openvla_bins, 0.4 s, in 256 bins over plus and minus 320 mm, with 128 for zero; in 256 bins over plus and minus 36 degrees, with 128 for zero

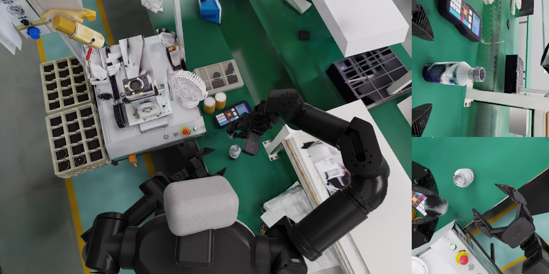R 114 -12 1104, -32 24 92, -90 -37 -22, 33. L 71 96 1244, 80 -35 49, 53 81 -27, 92. Camera 1293, 1 -33 -95

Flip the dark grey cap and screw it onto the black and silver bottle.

137 137 147 99 175 112 56 128 128 128 128 128 128 255
